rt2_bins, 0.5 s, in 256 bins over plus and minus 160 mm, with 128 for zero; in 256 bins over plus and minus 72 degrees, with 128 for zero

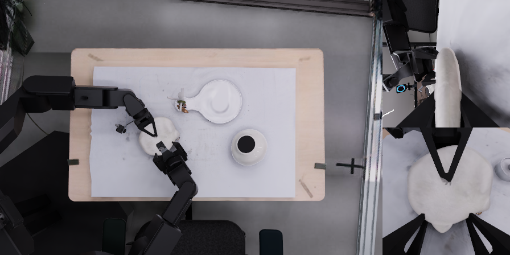R 543 -90 14, 0 64 -77, 100 -1 0, 70. L 541 -20 29, 0 -94 -35, -1 35 -94, 21. Camera 623 -142 1515, 3 4 -100, 82 -57 0

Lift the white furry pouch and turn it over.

0 123 104 142 128 125 128 93 124 128 141 127 129 129 255
